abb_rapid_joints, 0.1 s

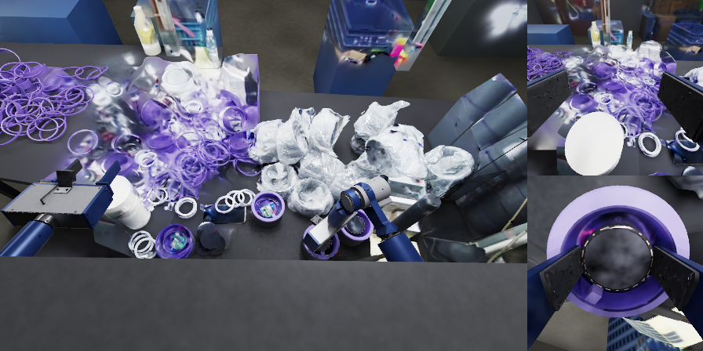R joints -88 84 67 -96 5 94 -14, 360 -210 75, 1 0 -100, 62 -79 1, 66. L joints -44 -88 109 -145 32 34 -21, 449 391 349, 93 -2 -36, -2 -100 0, 86. Torso joints 692. Base. Head 0 60. Camera 119 -3 876, 51 -2 -86, 1 -100 3
T_ROB_R: MoveAbsJ [-88.3,84.4,66.6,-95.5,5.4,94.4,-14.3], vmax, fine, tool0;
T_ROB_R: g_MoveTo 65.9;
T_ROB_L: MoveAbsJ [-44.3,-88.0,108.9,-145.5,31.9,33.5,-20.7], vmax, fine, tool0;
T_ROB_L: g_MoveTo 86.0;
Set_torso [691.9];
Set_base [0.0,0.0,0.0];
Set_head [0.0,60.0];

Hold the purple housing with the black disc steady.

T_ROB_R: MoveAbsJ [-88.3,84.4,66.8,-95.5,5.4,94.4,-14.5], vmax, fine, tool0;
T_ROB_R: g_MoveTo 78.2;
Set_base [0.0,-0.2,0.0];
